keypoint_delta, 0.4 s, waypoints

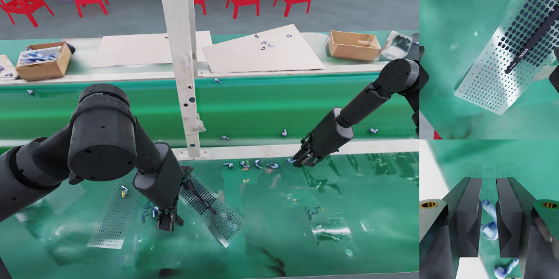R 279 574 327, -18 98 4, -21 0 -98, 9. L -66 516 166, 19 98 -4, 24 0 97, 76. Base. Camera 613, -1 81 58, 100 1 0

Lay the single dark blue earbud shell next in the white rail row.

R501499501499500491503500509 L499498500518498499486503500
